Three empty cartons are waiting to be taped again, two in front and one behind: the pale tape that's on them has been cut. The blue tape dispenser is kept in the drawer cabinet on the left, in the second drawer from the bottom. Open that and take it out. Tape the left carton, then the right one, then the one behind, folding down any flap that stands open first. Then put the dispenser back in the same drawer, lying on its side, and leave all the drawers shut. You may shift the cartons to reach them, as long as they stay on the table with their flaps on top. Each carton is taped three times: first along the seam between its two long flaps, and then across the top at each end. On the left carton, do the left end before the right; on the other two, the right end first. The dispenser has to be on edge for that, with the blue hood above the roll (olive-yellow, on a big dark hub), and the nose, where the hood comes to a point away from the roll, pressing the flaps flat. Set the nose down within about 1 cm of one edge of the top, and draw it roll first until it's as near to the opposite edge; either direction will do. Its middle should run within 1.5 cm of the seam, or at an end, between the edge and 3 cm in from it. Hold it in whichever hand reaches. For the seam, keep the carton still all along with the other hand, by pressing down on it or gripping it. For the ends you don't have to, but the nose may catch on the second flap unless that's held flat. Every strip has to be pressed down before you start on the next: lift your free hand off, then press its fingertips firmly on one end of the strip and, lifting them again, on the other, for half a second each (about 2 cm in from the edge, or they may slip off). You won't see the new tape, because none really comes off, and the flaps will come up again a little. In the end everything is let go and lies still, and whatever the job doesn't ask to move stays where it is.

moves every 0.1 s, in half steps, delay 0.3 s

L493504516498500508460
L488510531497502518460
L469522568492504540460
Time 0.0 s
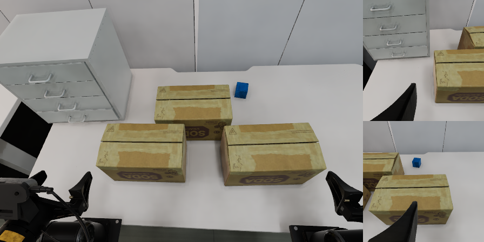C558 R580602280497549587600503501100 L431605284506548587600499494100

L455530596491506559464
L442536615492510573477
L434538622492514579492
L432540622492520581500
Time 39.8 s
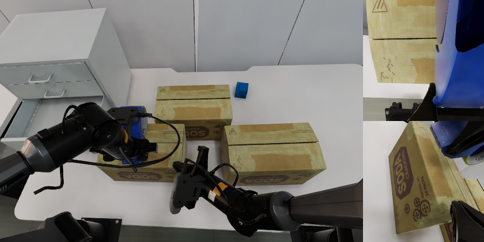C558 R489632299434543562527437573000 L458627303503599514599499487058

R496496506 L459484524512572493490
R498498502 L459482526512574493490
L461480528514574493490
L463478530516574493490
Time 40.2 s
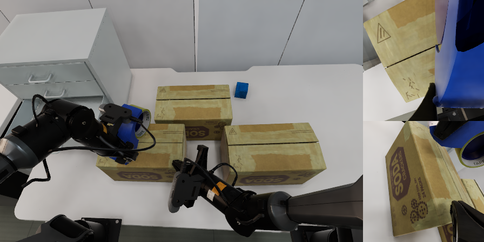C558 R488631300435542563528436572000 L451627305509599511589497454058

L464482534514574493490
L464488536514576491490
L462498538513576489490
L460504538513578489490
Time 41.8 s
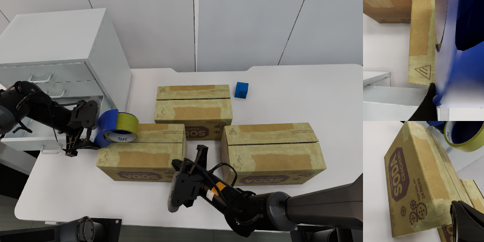C558 R488631300435541564529436571000 L431630320532594506503505400058

hold
hold
R500506500 L500506500
R502512502 L500512502502498500490
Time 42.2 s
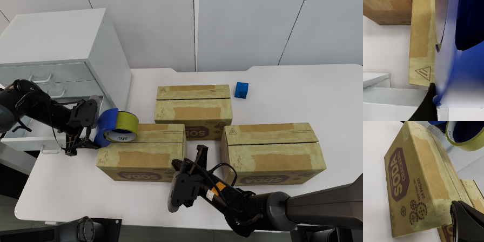C558 R488631300435541564529436571000 L432629320533594505503505400058

R502522500 L500524502
R502530498498500498500 L500536502504496500490
R504532496 L500536504
R508530494496498494500 L498532504
R508520494496498496500 L498520504
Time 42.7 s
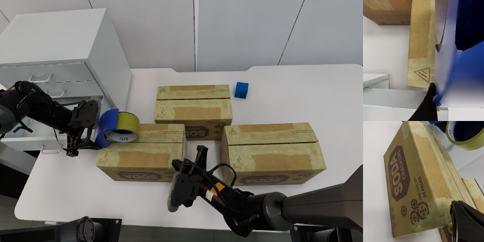C558 R488634301436541564530436571000 L432631319534594505504504400058

R506512494 L500514502
R506512494 L512510501
R506512494 L522508501500500502490
R506512494 L538508500500502500490
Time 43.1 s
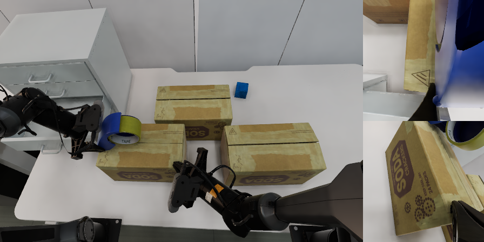C558 R488636300436543564529436571000 L433634319534594506505505400058

R506512494 L548506498
R504510496 L552506497500502500490
R504510496 L554504497
R504510496 L552502499
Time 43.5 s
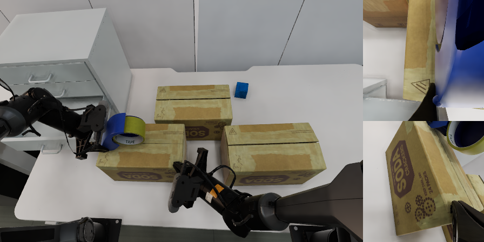C558 R488636300436543564529436571000 L437635319534594505503504400058

R504510496 L552502499502500500490
R504508498 L552502497
R504508498 L554502497502500498490
R504508498 L554502499
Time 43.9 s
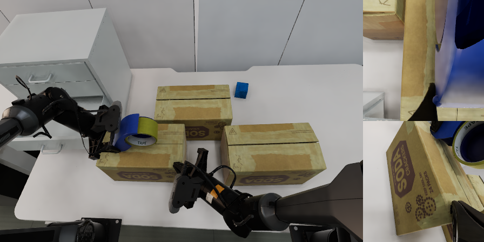C558 R488636300436542564529436571000 L447635319535594503501503400058

R502508498 L554502499
R502508498 L552502501502500500490
R502508498 L552504501
R502506498 L552502503502500498490
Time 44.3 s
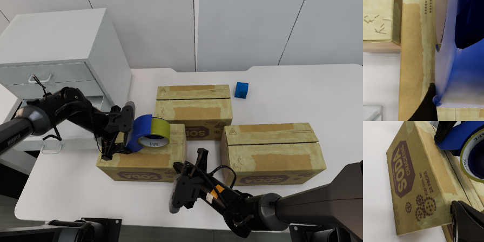C558 R488636300436542564529436571000 L456635317536593502500502400058

R502506498 L554500507
R502504498 L556502505
R502504498 L556500505504500498490
R502504500 L554500505
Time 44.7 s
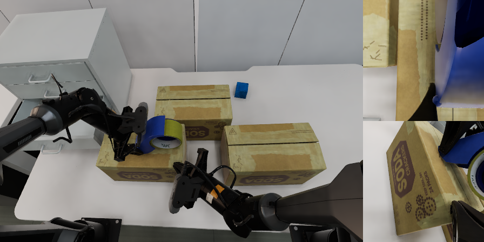C558 R488636300436542564529436571000 L464635316537593500498500400058

L554500507
L556502507504500498490
L556500507
L556500505502500498490
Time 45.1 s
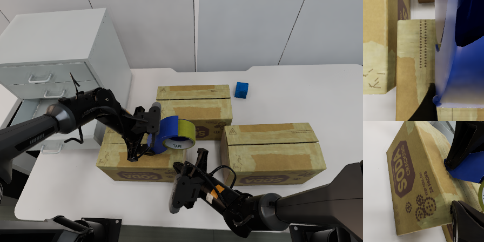C558 R488636300436542564529436571000 L473635316537593499497500400058

L556502505
L558502505504500498490
L558502503504500498490
L556502503
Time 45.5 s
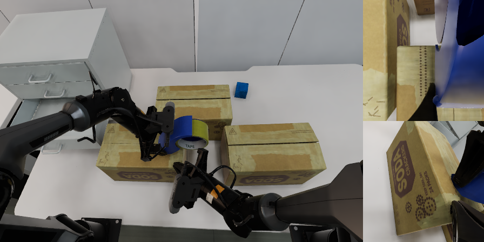C558 R488636300436542564529436571000 L481635315538593498496499400058

L554500503502500498490
L548500506
L544500506504500498490
L532502504
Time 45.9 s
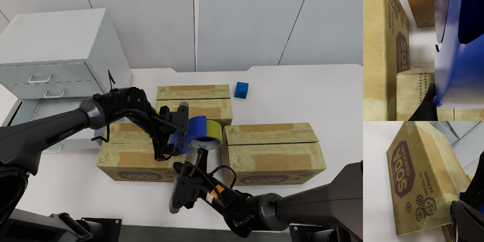C558 R488636300436542564529436571000 L491635315538592497495499400058

L524500505
L516494507
L510490507
R498490500 L507474510506500498490
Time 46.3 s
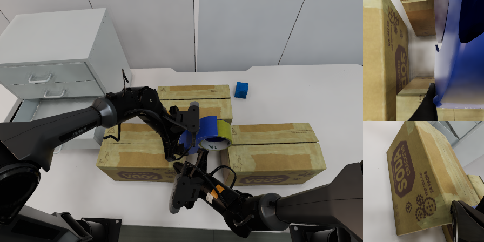C558 R488636300436542564529436571000 L496635314539592496494498400058

R498478502502500502500 L504462508
R498472502 L502464508506502500490
R496468504 L498472506506500500490
R496462506504502506500 L498478504506500500490
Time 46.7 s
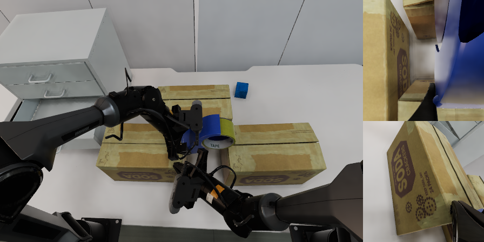C558 R488636300435543563528436572000 L498634315539592496495498400058

R495456510506502508500 L498482504508500498490
R493452512507504510500 L500480506508500498490
R491450512509504512500 L500482506508502498490
R489446515511504513500 L500484506508502500490
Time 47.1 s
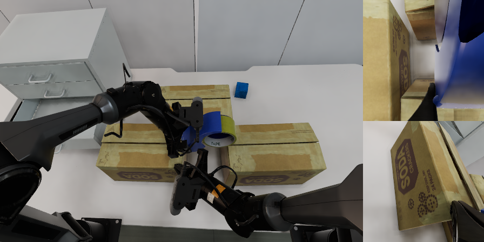C558 R489637298436547561524437574000 L498632315539592495495497400058

R489442517511504515500 L500486506508500500490
R487444519511506515500 L500486506508500498490
R487444519511506517500 L500486506508500498490
R487442519513506517500 L500486506508502498490
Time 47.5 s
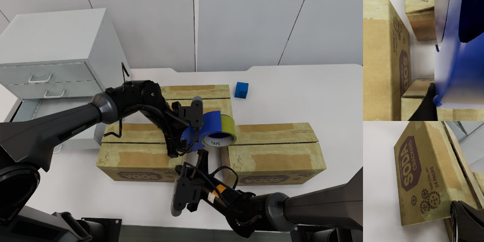C558 R490637298437549560523438575000 L498631315539592496495497400058

R485442521513504517500 L500490504
R487442521513506517500 L500494502
R487448519513504515500
R489460515511504511500
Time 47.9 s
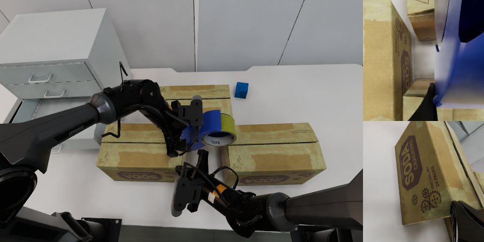C558 R490637298437550560523438575000 L498630315539592497495499400058

R492476508506502508500
R496490504
hold
hold
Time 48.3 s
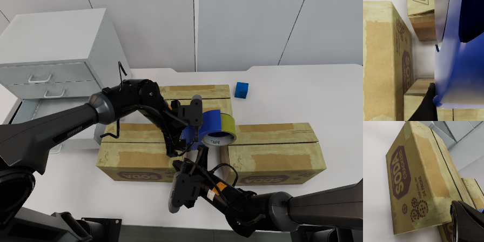C558 R488631300435542564528436571000 L497629315539592497495499400058

hold
L484490505500492498490
L466482508500484498490
L422470510500466496490
L382464512500448496490
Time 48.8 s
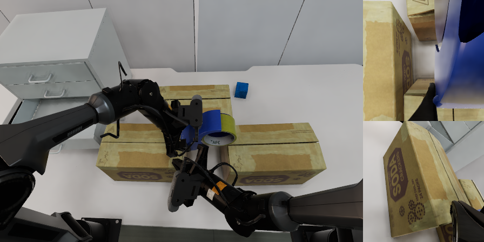C558 R488630300435541564529436571000 L497629315539592498494500400058

L352476512498434498490
R498500500 L338490510496426498490
R470498508488496507500 L332512507494422500490
R445496517479492513500 L330524505494418502490
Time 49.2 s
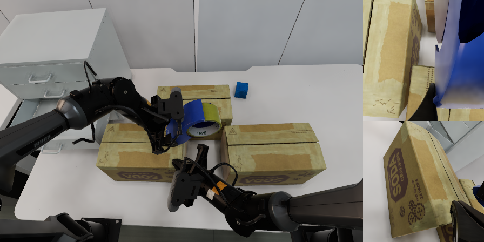C558 R488630300435541564529436571000 L482622317541590510518503402058

R403498531459486518500 L332526499494416502490
R376504540447484519500 L333524492494416502490
R364508551438488509500 L339518482494416500490
R365510555438492499500 L342514474494416498490
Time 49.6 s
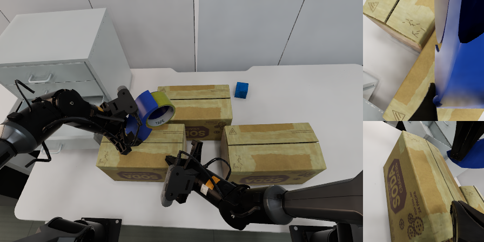C558 R480628303430541558532445577000 L453624318533591525559501419058

R377512554441498489500 L348516466492416496490
R386512550443504483500 L352520460490416495490
R398514535451508478500 L366526455488422495490
R407516523455510476500 L377530452488428493490
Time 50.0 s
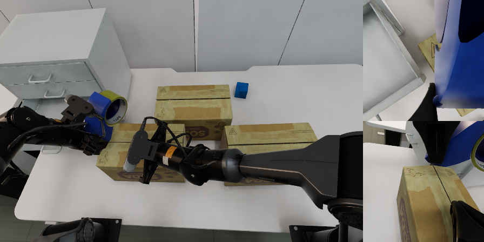C558 R455626313424551539531476592000 L427625315517592536590500456058

R431532516465516480500 L412528462492446492490
R446546509473520481500 L443524475494464494490
R470562500483516485500 L471520487494482496490
R488570495489512489500 L488516495496490496490
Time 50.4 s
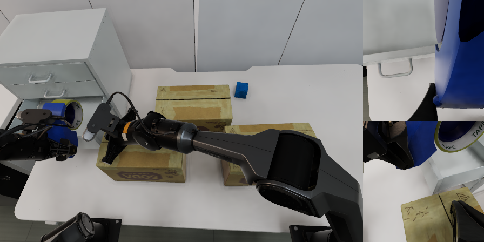C558 R437626321430565530536496593000 L406627308504593537600497496058

R504566492493504488500 L494514496496494496490
R508556494493502488500 L496512496498496496490
R508542494495500490500 L498512498498496496490
R508534494496500492500 L498512498
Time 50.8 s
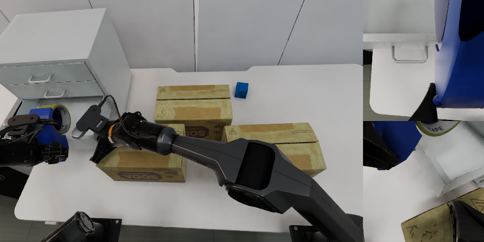C558 R433634321436571530543500590000 L403628307503593536600496502058

R508526494498498492500 L500510500
R508526494498498492500 L500506500
R508524494498498492500
R508524494498500494500
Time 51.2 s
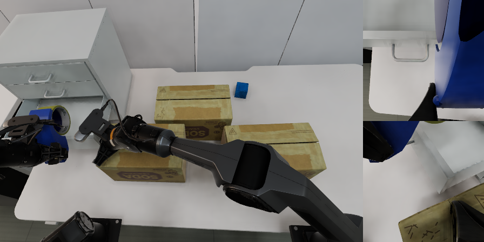C558 R433637321438572530544500590000 L403630306503594535600496504058

R506502494
R504480496500500498500
R528458497498502496500
R550436497496504494500
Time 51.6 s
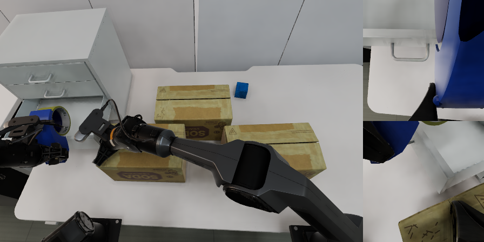C558 R433637321438572530544500590000 L403630306503594535600495504058

R596442497493508488500 L520498499500504502490
R630460499489512483500 L540496498500510502490
R658482502487516481500 L588490494502522504490
R668496501487518479500 L624484488504534506490
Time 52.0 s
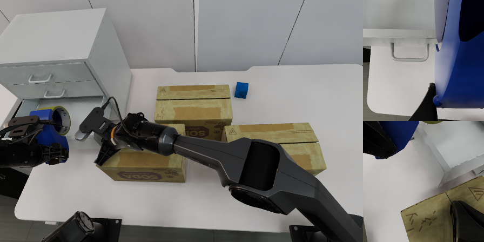C558 R440631319442576529544500590000 L403630306504594535600495504058

R666500498487518481500 L637490479508540506490
R662500496489518485500 L631498473508542506490
R632514495493514488500 L591502477508530504490
R604528497496512492500 L553502487508518504490
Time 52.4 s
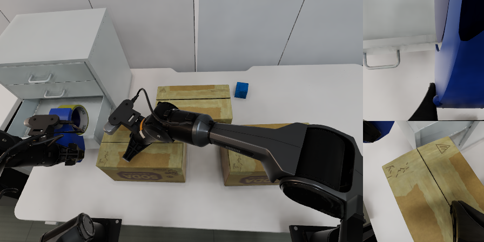C558 R467630318454585528552500585000 L421629306508593537599496487058

R558538499498506496500 L520498499508506504490
R528538501500504498500 L504494502506502504490
R512528501500502498500 L498494504506502504490
R510524499498502496500 L496494502504502504490
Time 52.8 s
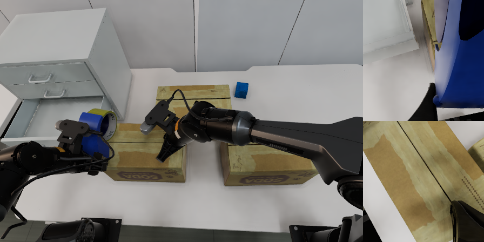C558 R485634317463589526558500582000 L433630302513592537596497474058

R508520500 L496492502504502504490
R508518500 L496492502
R508518500 L498494502
R508518500 L498496502
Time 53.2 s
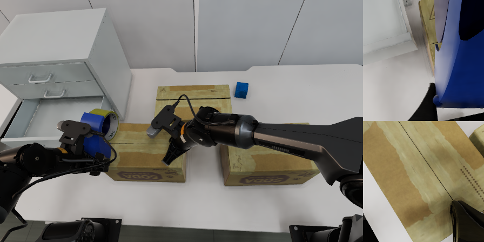C558 R487637316464589527559500581000 L434630302513592538596497473058

R508514500 L498496502
R506510502 L500496502
R498484504500498500500
R490460508502496504500
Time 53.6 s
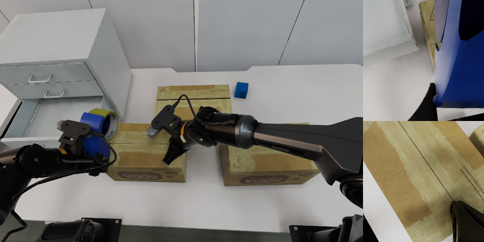C558 R487637316463589527559500581000 L433630302512592538596499472058

R455450516507482512500
R421444522509470518500
R399464523511462521500
R397488521511460521500
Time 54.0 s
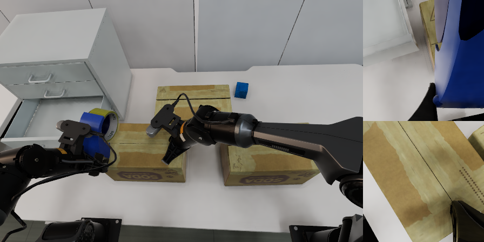C558 R486635318462589527556499583000 L433630302512591539596499472058

R427498514509472516500
R452494510507484514500
R474484509505494510500
R484478509502498508500
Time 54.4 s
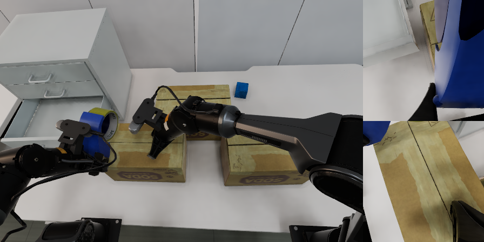C558 R470634320449584521537500593000 L433629303512591539596499473058

R488478507502500508500
R492480506502502506500
R492482506502502506500
R492482504502500506500
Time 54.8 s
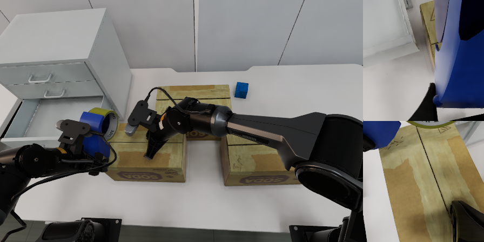C558 R468634321447583520535499594000 L433629303512591539596499473058

R492484504
R494486504
R498490504
R500492502
R500494500
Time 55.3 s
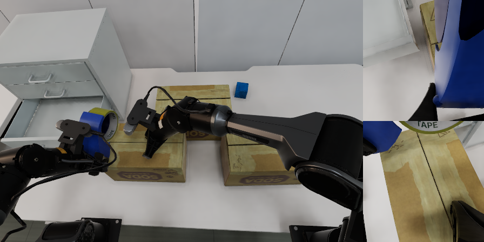C558 R467633321446582521535500594000 L433629303512591539596499473058

hold
hold
hold
hold
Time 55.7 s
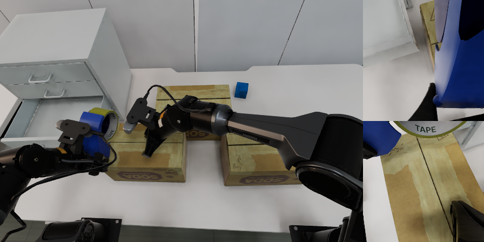C558 R467632322445581521535499594000 L433629303512591539596499473058

hold
R500508500 L500508500
R500514502 L498514500
R502526500 L498526500
R506540500496502496500 L500536500
R510548495494502494500 L500538498
R510548493494500492500 L502532500
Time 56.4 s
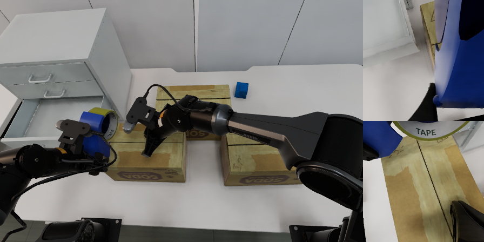C558 R467632322444580522535499594000 L433630303511591540596500472058

R510538493496500492500 L502524500
R508530496496500494500 L502518502
R508524496496500494500 L503514512
R508524496498500494500 L503512522
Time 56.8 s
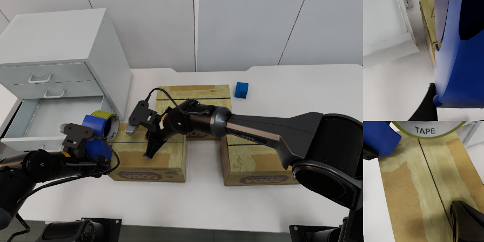C558 R467636322445581521535500594000 L433634303511590541596501472058

R508524496498500494500 L504510538
R508524496496500494500 L505504550
R506522496496500496500 L505502556
R506520496 L505504556
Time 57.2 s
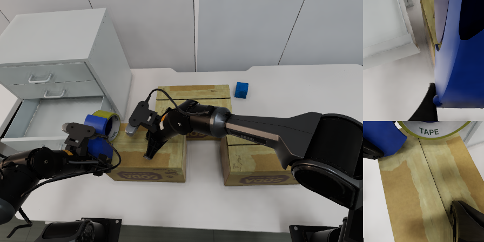C558 R467636322445581521535500594000 L433635305511591540596501472058

R506514498 L505504556
R506512498 L505504556
R506512498 L505504556
R504512498 L507504556
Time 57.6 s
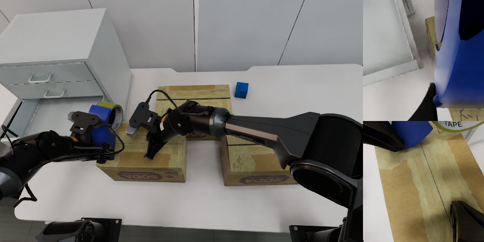C558 R468637321446581520535500594000 L433635315511591539596501471058

R504512498 L507504554500496498490
R504510498 L507504552
R504510498 L504506548
R504510498 L502506544
